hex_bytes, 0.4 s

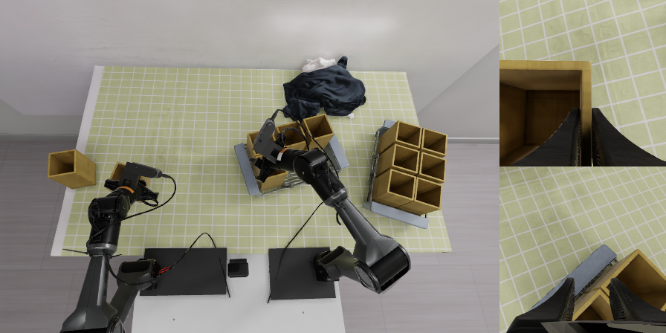R 50 736 308, -50 77 40, 44 -17 88, 30. L -305 807 240, -5 85 53, 96 19 -22, 6. Camera 982, 4 94 35, 100 -4 0

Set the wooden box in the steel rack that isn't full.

9527B18B59158AD578B36928A8980F6BE895B69FFF
